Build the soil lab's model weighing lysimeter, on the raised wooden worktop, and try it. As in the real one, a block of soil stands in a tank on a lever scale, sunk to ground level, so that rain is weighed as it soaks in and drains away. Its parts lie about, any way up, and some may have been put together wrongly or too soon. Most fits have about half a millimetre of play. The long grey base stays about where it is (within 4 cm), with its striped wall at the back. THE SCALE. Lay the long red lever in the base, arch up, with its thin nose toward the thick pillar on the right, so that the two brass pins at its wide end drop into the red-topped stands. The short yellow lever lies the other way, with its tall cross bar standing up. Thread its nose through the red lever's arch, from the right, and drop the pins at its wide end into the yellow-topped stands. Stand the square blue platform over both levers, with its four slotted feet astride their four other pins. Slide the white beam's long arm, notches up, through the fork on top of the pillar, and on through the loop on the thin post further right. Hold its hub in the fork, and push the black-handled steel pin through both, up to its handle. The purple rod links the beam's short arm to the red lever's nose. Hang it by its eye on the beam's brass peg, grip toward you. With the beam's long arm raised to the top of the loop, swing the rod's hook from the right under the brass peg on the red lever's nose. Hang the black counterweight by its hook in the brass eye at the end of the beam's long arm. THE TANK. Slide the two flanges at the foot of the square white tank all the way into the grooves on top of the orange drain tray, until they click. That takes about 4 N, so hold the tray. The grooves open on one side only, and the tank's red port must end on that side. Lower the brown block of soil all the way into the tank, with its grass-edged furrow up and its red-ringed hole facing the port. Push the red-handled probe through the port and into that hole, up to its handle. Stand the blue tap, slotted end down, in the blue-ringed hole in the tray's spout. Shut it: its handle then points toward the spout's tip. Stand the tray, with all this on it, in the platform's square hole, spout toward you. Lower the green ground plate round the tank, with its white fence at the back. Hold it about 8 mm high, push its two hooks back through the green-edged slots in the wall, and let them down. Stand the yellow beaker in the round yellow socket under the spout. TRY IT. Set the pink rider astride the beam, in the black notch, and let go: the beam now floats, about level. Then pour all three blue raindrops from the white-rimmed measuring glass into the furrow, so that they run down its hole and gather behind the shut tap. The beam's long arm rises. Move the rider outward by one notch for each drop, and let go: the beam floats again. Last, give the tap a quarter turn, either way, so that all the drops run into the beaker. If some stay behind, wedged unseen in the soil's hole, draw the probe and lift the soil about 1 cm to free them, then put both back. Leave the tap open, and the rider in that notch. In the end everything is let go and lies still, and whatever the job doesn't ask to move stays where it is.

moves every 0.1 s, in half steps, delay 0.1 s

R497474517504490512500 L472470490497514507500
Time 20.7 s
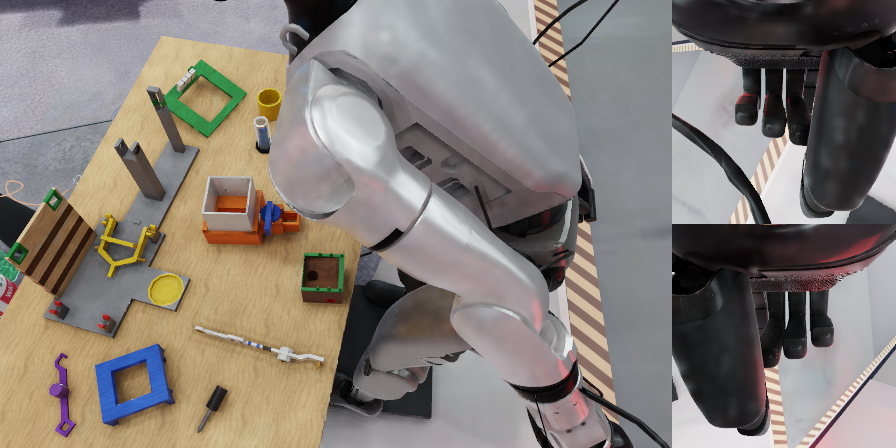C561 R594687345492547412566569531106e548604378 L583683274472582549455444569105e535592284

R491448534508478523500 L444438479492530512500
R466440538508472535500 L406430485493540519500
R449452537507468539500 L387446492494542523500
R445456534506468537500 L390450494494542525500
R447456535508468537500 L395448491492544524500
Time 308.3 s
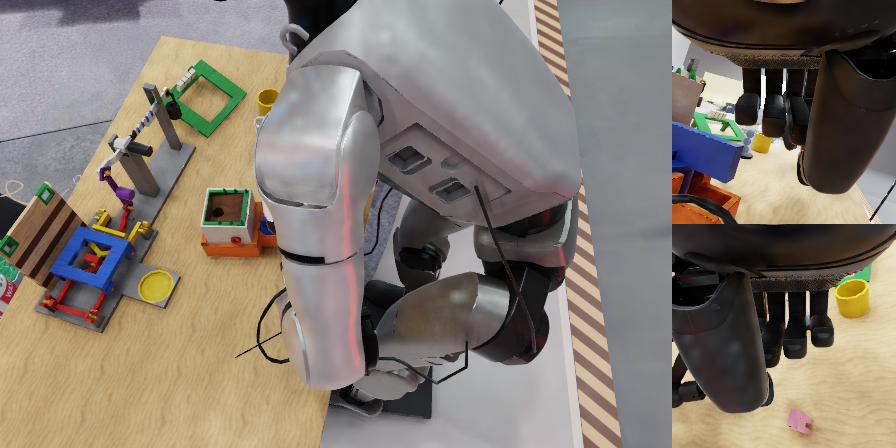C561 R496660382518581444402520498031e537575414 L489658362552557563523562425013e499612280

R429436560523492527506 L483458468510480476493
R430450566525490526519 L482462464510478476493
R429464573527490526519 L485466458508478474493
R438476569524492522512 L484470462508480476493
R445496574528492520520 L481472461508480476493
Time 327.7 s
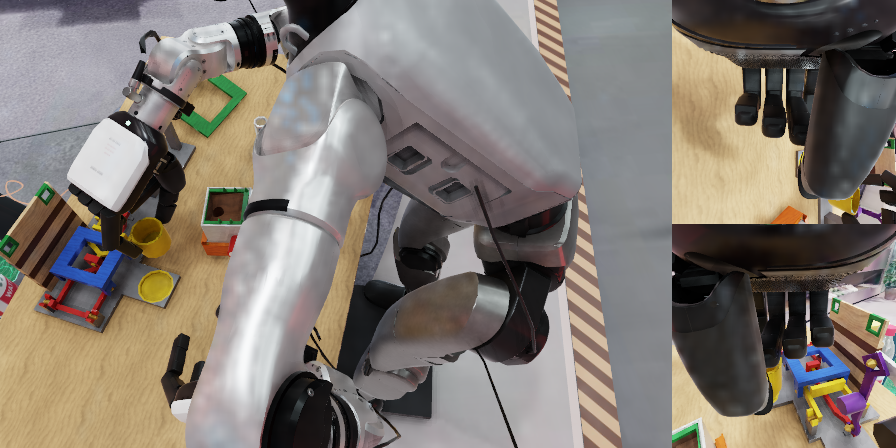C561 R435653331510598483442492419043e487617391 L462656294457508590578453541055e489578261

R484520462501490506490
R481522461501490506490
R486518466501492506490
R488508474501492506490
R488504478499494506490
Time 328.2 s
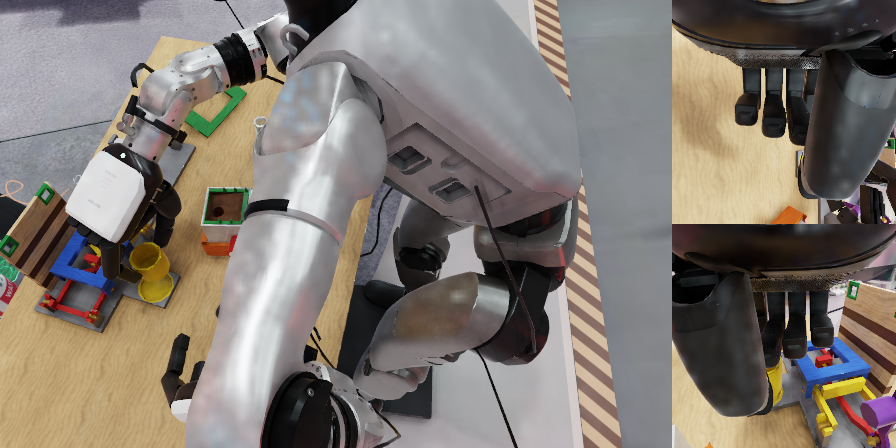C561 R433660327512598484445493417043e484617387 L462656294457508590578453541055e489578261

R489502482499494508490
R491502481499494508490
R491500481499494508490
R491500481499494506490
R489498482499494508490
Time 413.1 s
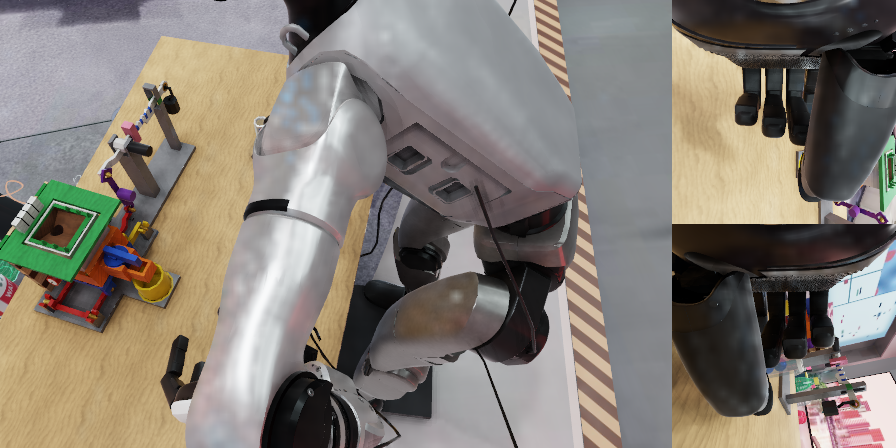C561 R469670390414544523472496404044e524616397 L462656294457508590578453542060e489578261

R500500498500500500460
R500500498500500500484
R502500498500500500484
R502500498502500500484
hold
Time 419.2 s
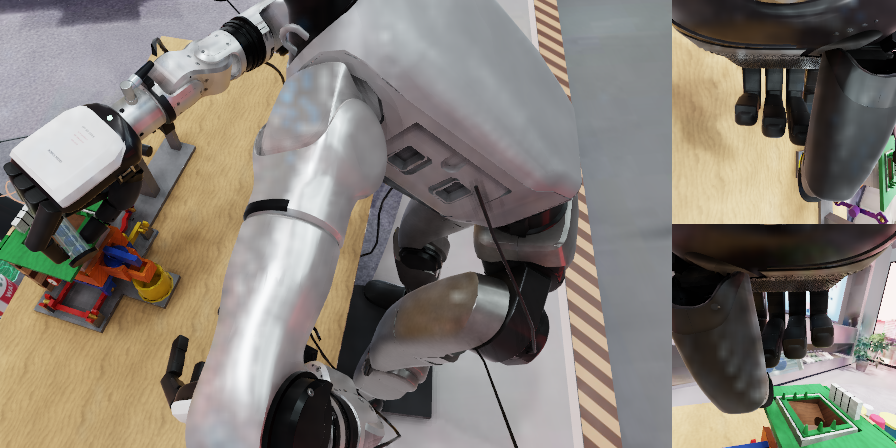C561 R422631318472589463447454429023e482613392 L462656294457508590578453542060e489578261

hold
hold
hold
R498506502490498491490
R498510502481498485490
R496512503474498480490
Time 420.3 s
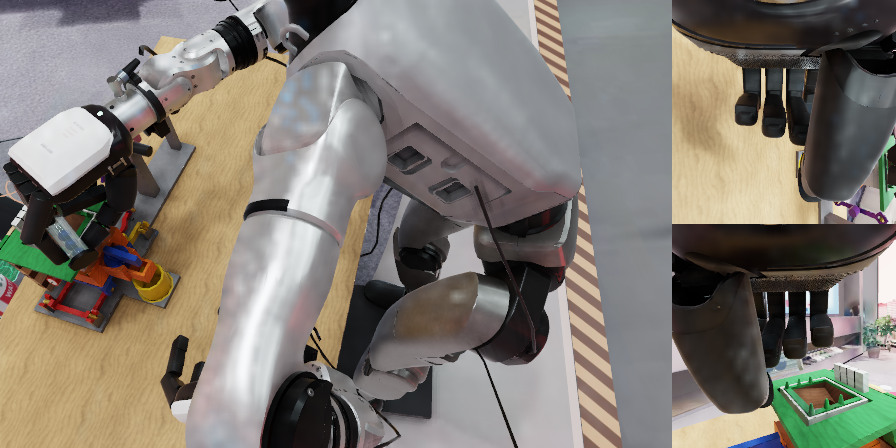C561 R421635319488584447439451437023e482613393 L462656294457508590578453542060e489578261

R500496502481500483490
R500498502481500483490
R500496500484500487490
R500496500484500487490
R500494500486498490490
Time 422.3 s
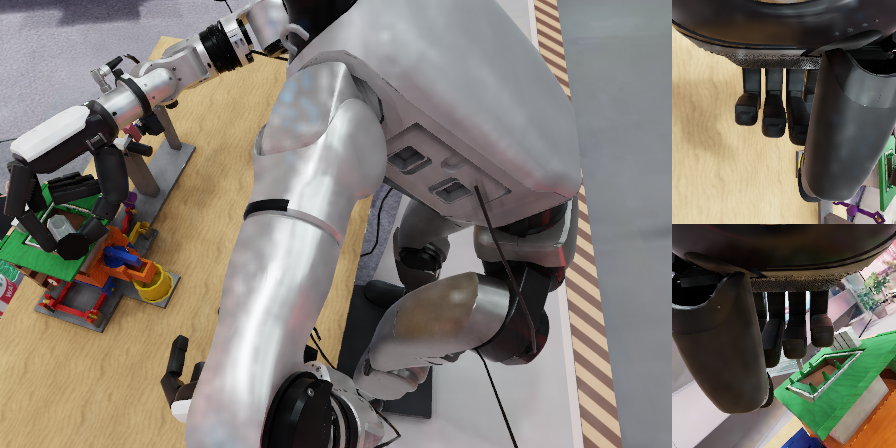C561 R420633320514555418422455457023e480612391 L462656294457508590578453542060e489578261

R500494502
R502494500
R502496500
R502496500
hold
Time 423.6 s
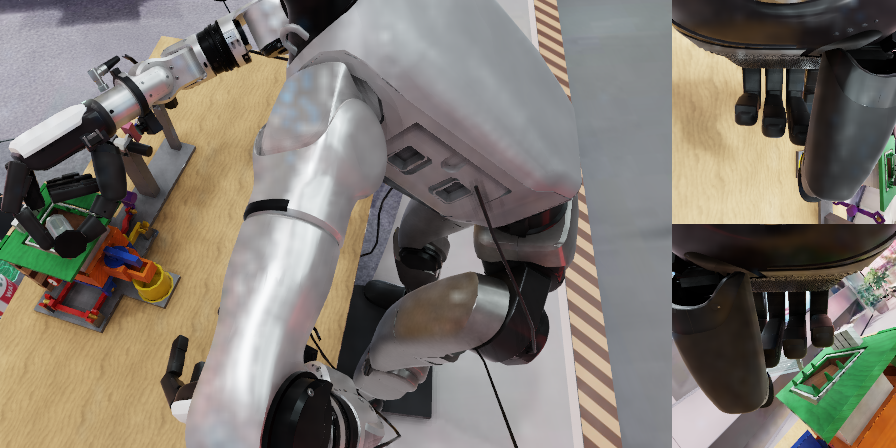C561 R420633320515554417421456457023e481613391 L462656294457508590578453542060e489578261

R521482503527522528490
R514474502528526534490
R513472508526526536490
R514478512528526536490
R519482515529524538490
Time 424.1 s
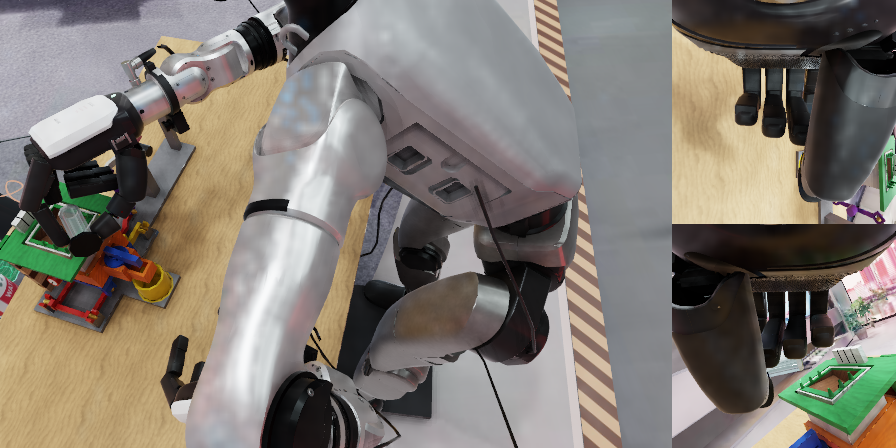C561 R426630321491570429424449460023e490616395 L462656294457508590578453542060e489578261

R521484519529524540490
R528486522527522540490
R530484523525520542490
R535486529524518545490
R540488534524516547490
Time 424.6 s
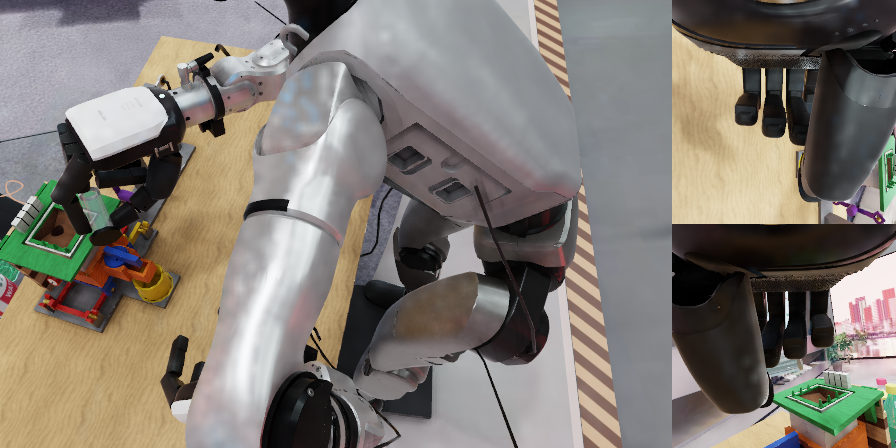C561 R433628325464576446433439459023e500618397 L462656294457508590578453542060e489578261

R548490543524512547490
R553492548524508547490
R556496554524504545490e577474536
R558500553521500543490e571468535
R546496543516498536490
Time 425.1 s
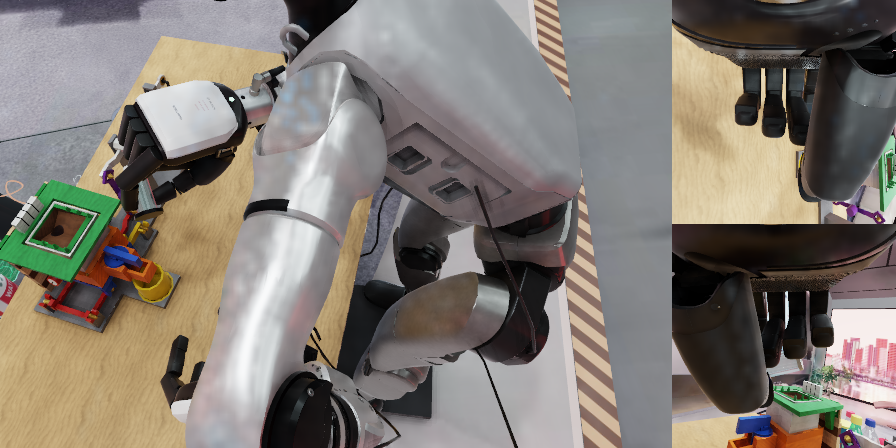C561 R444631335441571461449430450023e513615403 L462656294457508590578453542060e489578261

R540504546519498531490
R545512551521498527490
R550520557523498527490
R550524557522496525490
R550526559524494522490
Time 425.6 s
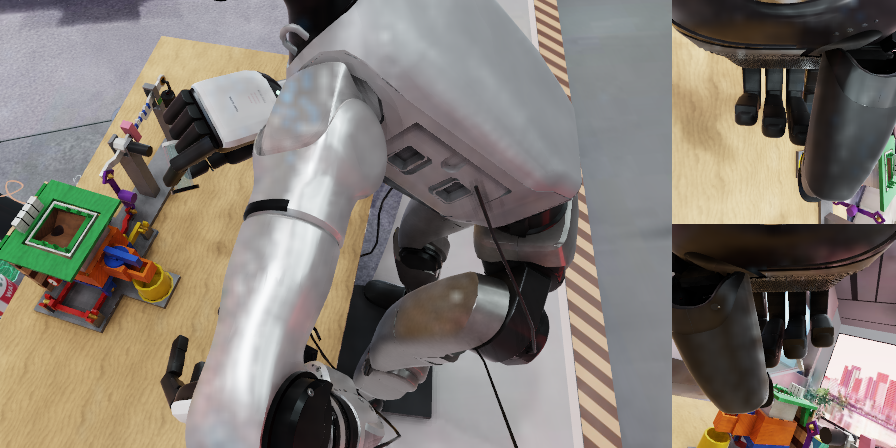C561 R452635349428563471463430438023e521607409 L462656294457508590578453542060e489578261

R550530559526494520490
R549534561527496518490
R549540561529496515490
R548542559531496513490
R548546559532496511490
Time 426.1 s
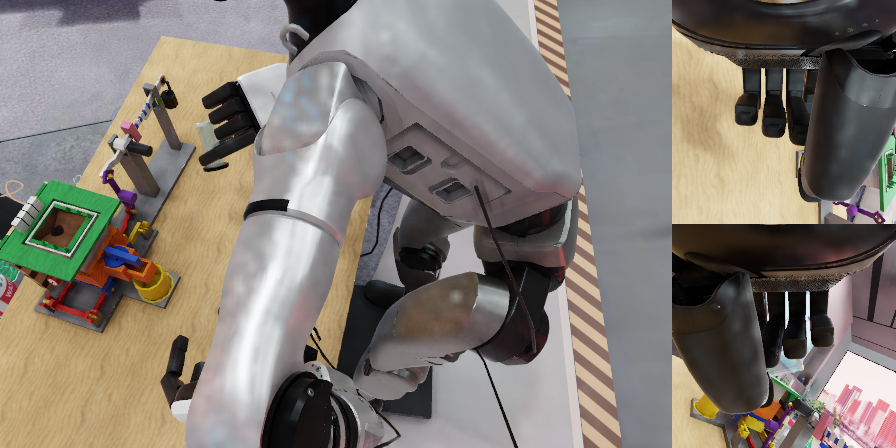C561 R459641361422559481472438426023e524603412 L462656294457508590578453542060e489578261

R549550561534496509490
R545548553532496507490
R543550552534498507490
R543554554537498506490
R542548544531498503490
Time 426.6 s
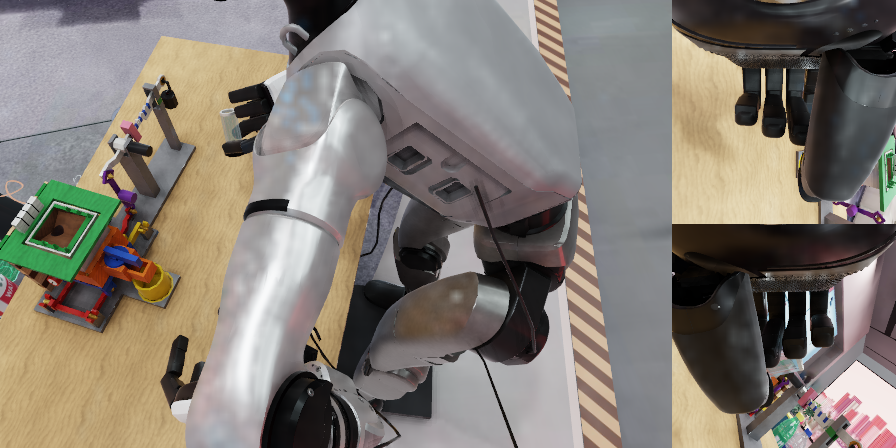C561 R463649374416555495475454415023e526603410 L462656294457508590578453542060e489578261

R541552542535496502490
R541554542539498504490
R538546532533498501490
R536542524531496501490e498512490
R534542521530494499490e494514491
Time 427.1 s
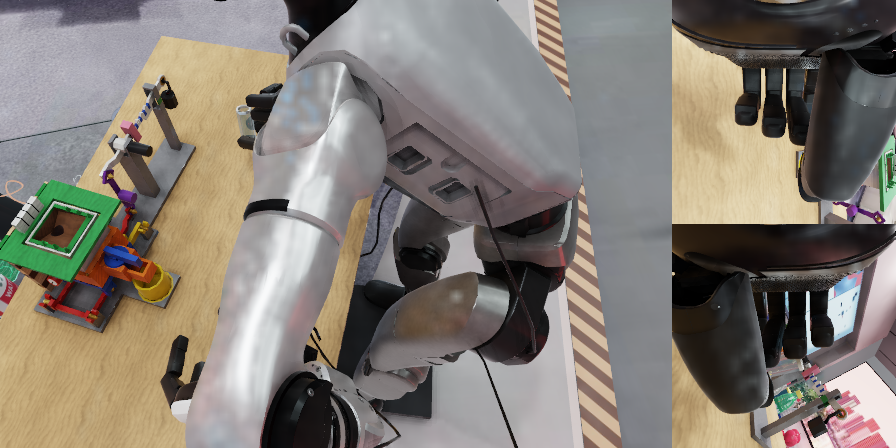C561 R465657383414550509474472408023e527607407 L462656294457508590578453542060e489578261

R535546525530498499490
R537538518524498496490
R535532513522496496490
R531526513522496496490
R530526509522496496490
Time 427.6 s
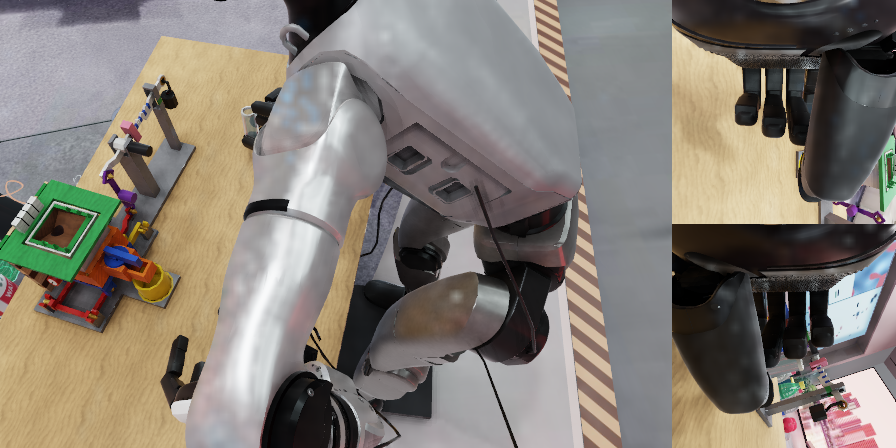C561 R465662388413545519472486405023e526611404 L462656294457508590578453542060e489578261

R531522505517494495490
R532524499513494496490
R532526499511494494490
R532526499511494494490
R530524507513496494490
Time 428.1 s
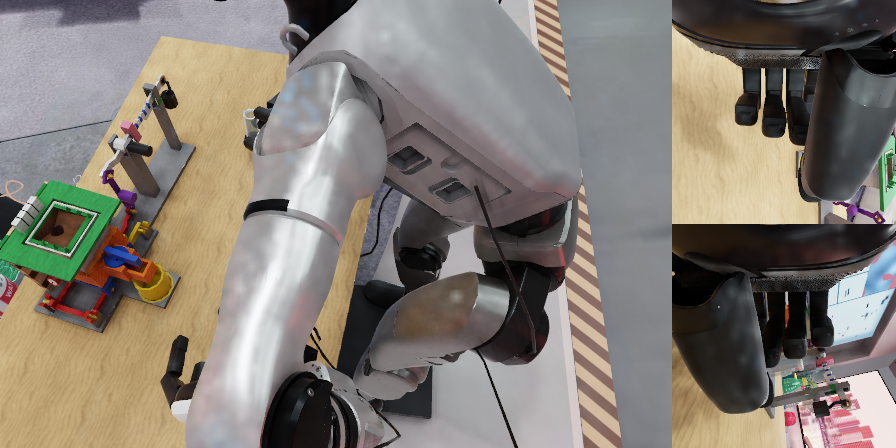C561 R466665389412542523471492405023e525613402 L462656294457508590578453542060e489578261

R529520501509496494490
R530516499507494493490
R530512497505494493490
R530512497505494493490
R530512495505494493490
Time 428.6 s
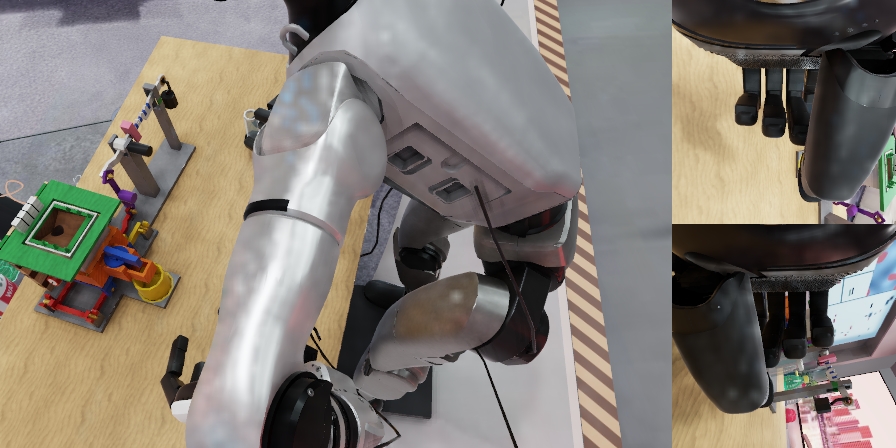C561 R465665390412541524471494404023e525614400 L462656294457508590578453542060e489578261

R530512495505494493490
R523510494503494493490
R517508493503496495490
R511504494
R506502497
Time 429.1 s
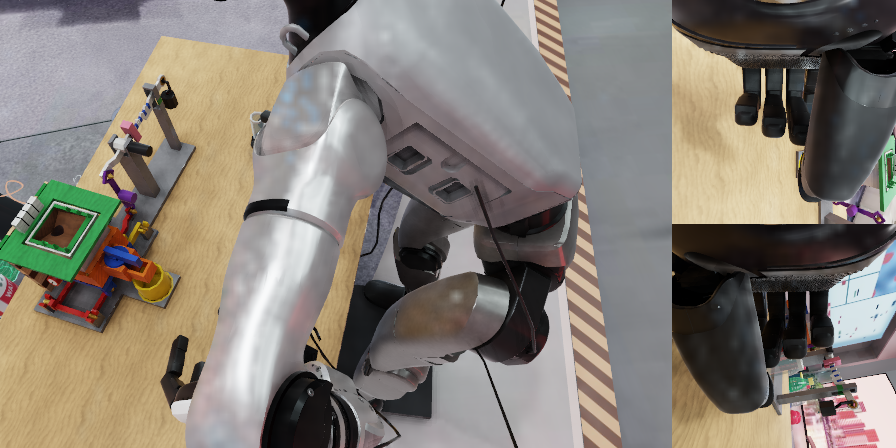C561 R469667390413543524472497404023e525614401 L462656294457508590578453542060e489578261

hold
hold
hold
R500506500498500500490
R500512500
R499516506498502498490
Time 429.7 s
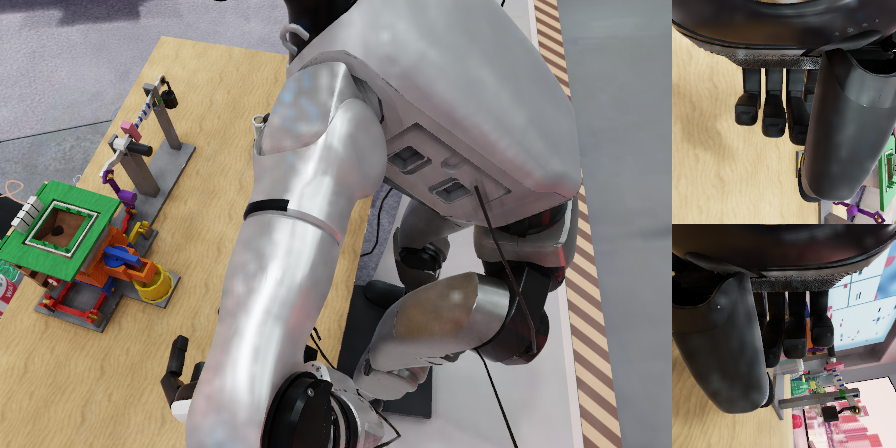C561 R469668388412543521475496403023e525615399 L462656294457508590578453542060e489578261

R498516514
R498514511
R498514511
R498514512
R498510511
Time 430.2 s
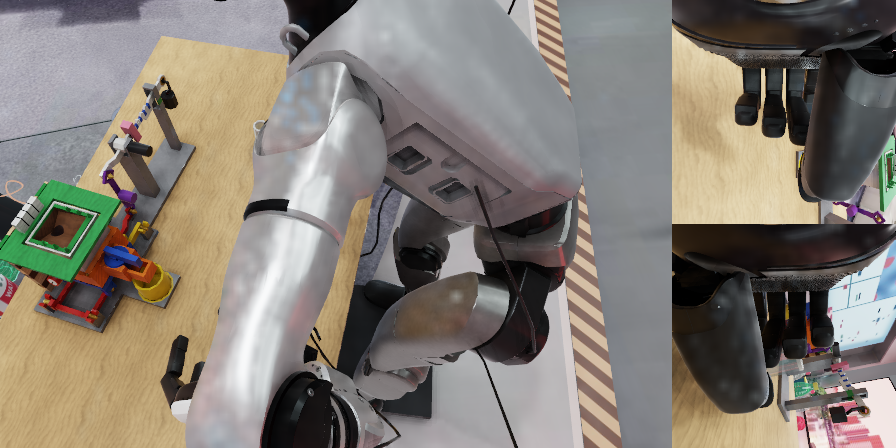C561 R469670388412542521476496403023e523617396 L462656294457508590578453542060e489578261

R500500500500500500490
R500500500
hold
hold
hold
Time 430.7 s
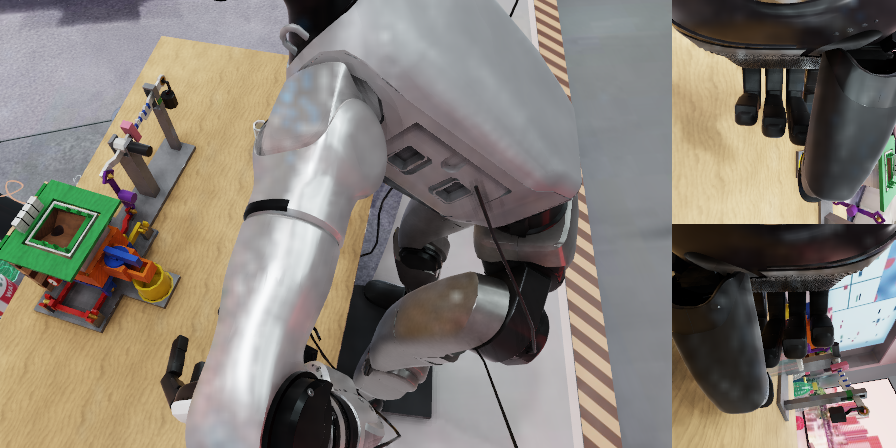C561 R469670388412542521475496403024e523618395 L462656294457508590578453542060e489578261

R500502500500500500540
R500502500500500500540
R500502502500500500529
R500502502500500500511
R500502502500500500507
R500500502500500500505
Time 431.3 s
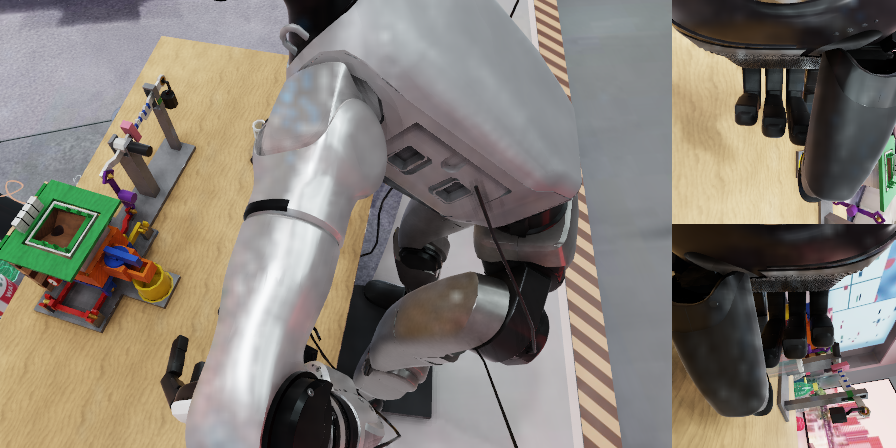C561 R469670388412543521475496403052e523618395 L462656294457508590578453542060e489578261

hold
hold
R517494495
R533488490
R546478484
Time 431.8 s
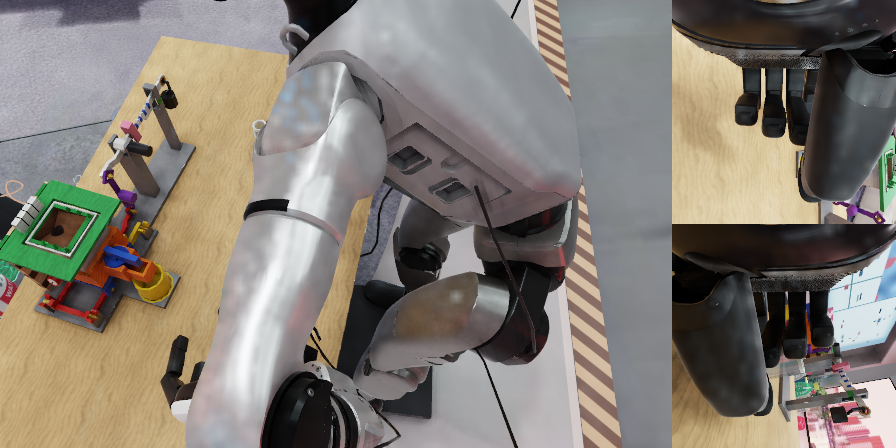C561 R473669388413544521475497403052e526615397 L462656294457508590578453542060e489578261

R548470482
R529438479485506507500
R509408480469514509500
R487392482460518513500
R474392480456520513500
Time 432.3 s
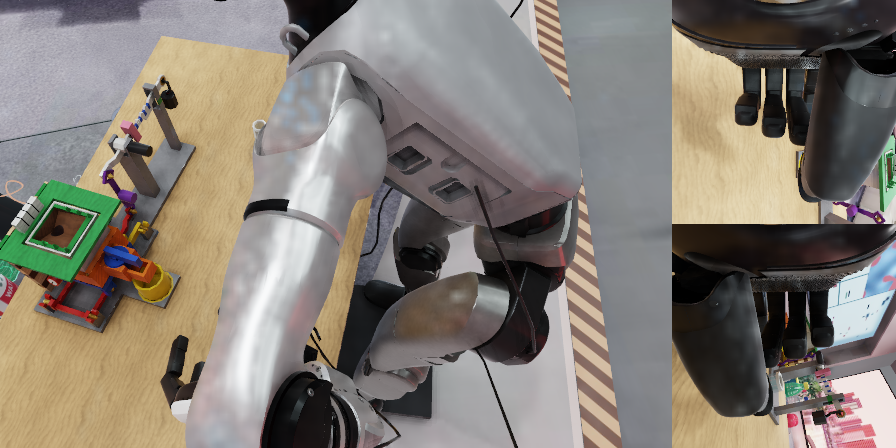C561 R479657387413544522468485406052e534607402 L462656294457508590578453542060e489578261

R465398487455520511500
R462402490455518511500
R455410495455520510500e511466514
R448418505455522510500e510472511
R440420506457520509500
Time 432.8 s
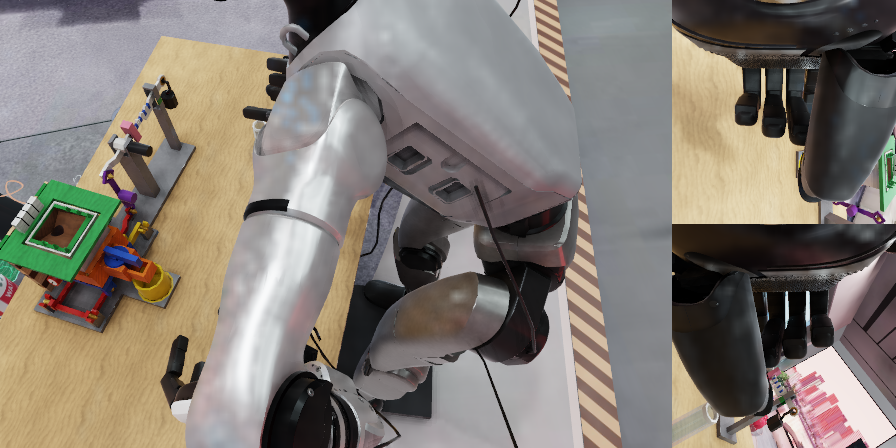C561 R471639387414545522456456422052e535599408 L462656294457508590578453542060e489578261

R434418503457518511500
R431426509457522507500
R427430510455522508500
R421432511457520507500
R419434511457520507500
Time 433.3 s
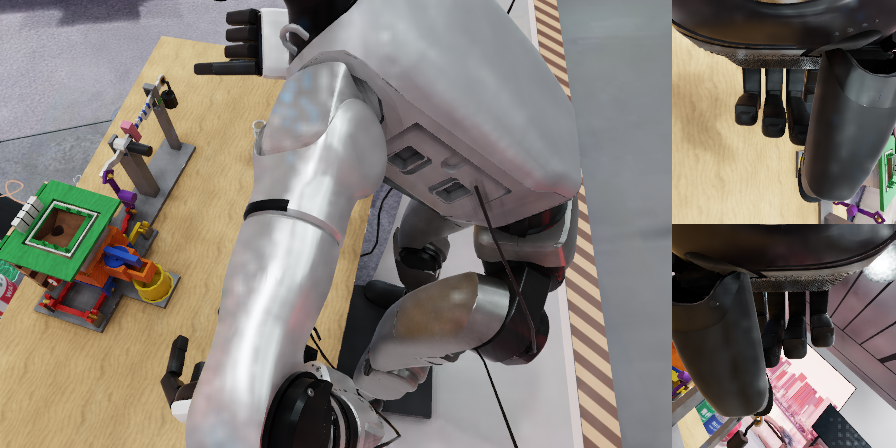C561 R457625389415548521449433446052e533597411 L462656294457508590578453542060e489578261

R420438509458518505496
R422440507460518505500
R442452504470512503500
R442452504470512503500
R434448503468512503500e474534488
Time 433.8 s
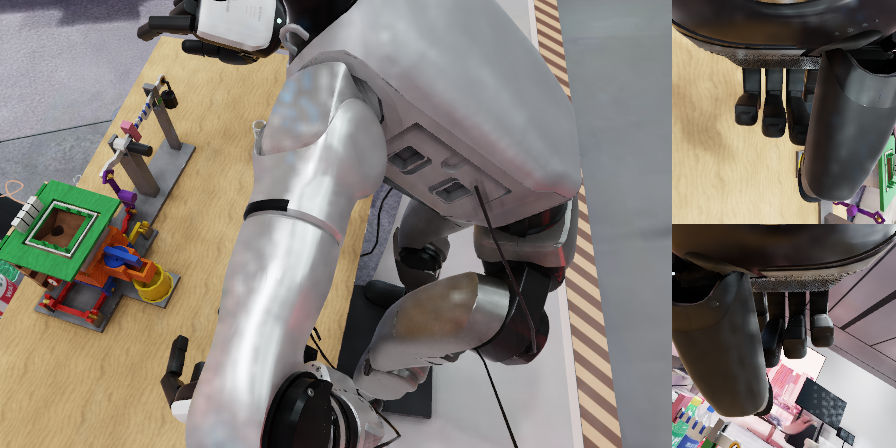C561 R442619391419555519442424472052e526602411 L462656294457508590578453542060e489578261

R443450501475510506500e477532486
R443452499474510502500
R435446499470510501500
R424440496463514498496
R431448497462514492500
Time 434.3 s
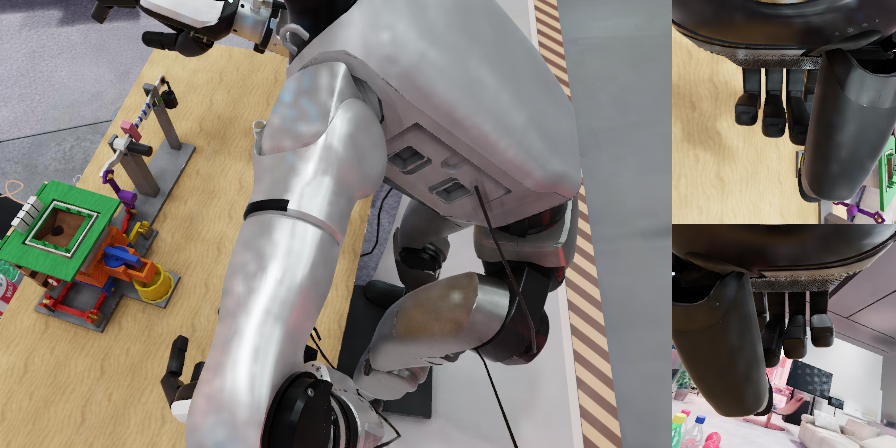C561 R428614391423562512437422498052e517610407 L462656294457508590578453542060e489578261

R442460493465512487500
R450466492467510485500
R462476490467510483495
R470482491468510481495
R482496487470508479500
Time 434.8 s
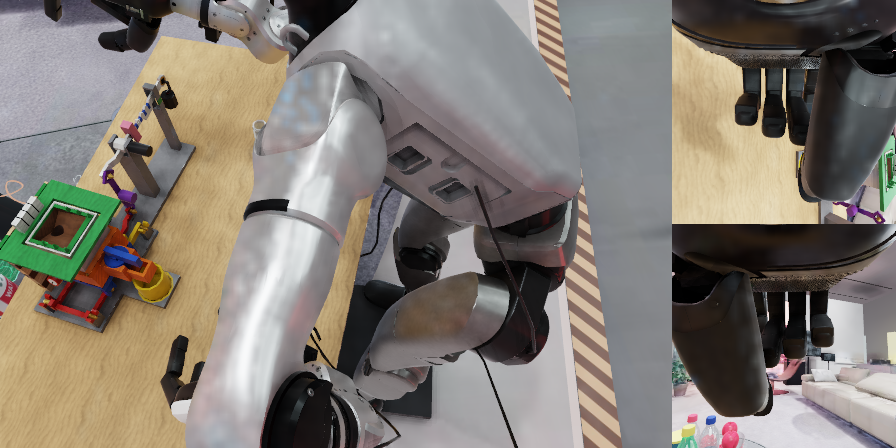C561 R417613386438578496423441524046e500617400 L462656294457508590578453542060e489578261

R489500486472506476500
R499510482473504474500
R503514479473502474500
R510522476473500474500
R514528475473500474500
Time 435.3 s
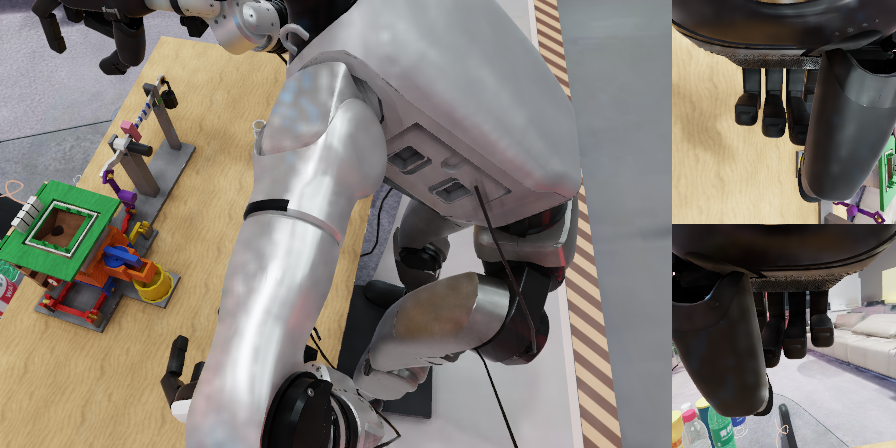C561 R418620381458589481412465534046e492617395 L462656294457508590578453542060e489578261

R519534470473498474500
R518532473476498478500
R511518478481498485500
R511508480484498487500
R513502482484498488500
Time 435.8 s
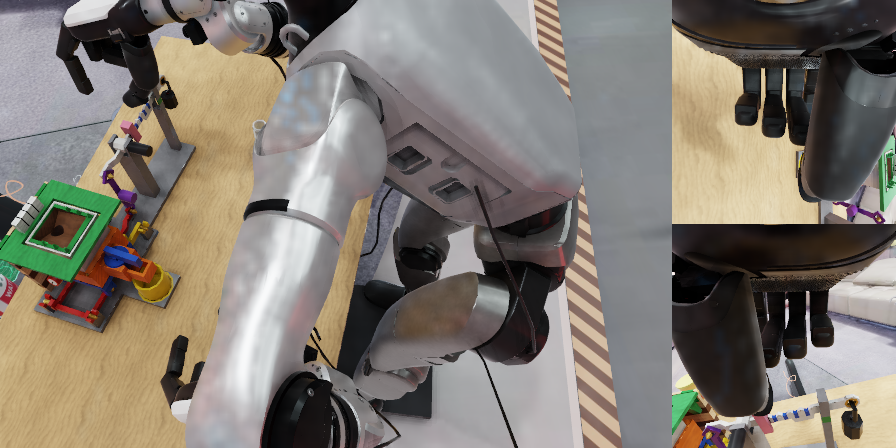C561 R424631375478592466407491535046e491618393 L462656294457508590578453542060e489578261

R511494482484498490500
R502484488488500498500
R495486493492500501500
R489488498495500507500
R488492498497500507500
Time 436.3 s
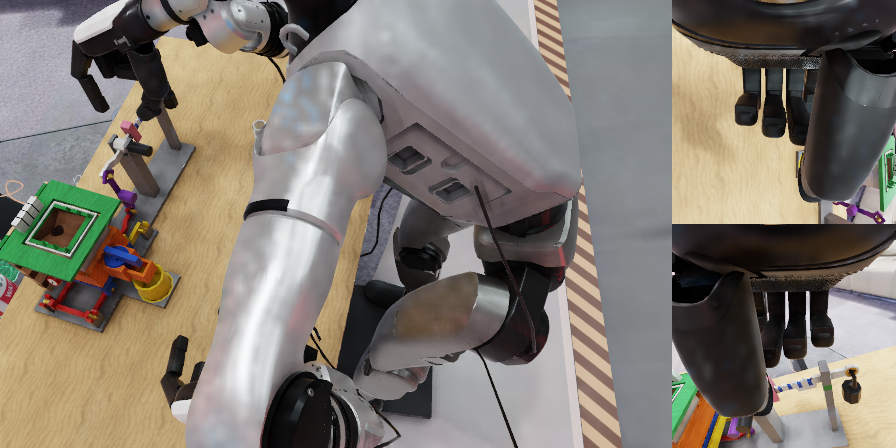C561 R427634372487590459406502533046e491618392 L462656294457508590578453542060e489578261

R490492500497500507500
R488492500497502507500
R490494500497502507500
R488488502497502509500
R488482502499502508500
